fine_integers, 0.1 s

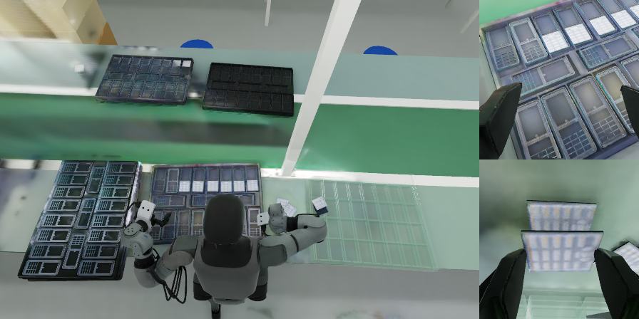R 171 -208 39, -1 -24 -97, 100 5 -2, 51. L 154 283 168, 76 -29 -59, -35 -94 0, 82. Camera -168 -34 1167, 50 2 -87, 7 -100 2
17112,-20775,3907,20452,21501,-2756,5065,15401,28254,16795,26176,-4699,13367,8180

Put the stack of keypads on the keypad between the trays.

17019,-20218,2285,20601,21228,-2900,3954,15401,28267,16801,26187,-4705,13371,8180
